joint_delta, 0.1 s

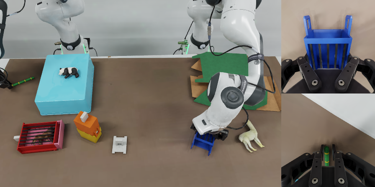R joints 20 10 -62 -138 17 129 9, 344 -679 14, -10 18 -98, -87 -49 0, 24. L joints -7 35 -11 -87 8 117 10, 668 286 34, -9 4 -99, -44 -90 0, 79. Camera 1052 -30 889, -59 4 -81, 4 100 2

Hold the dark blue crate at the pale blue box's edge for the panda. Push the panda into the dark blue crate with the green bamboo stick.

R500498499499499500500477 L501495500493499502501460
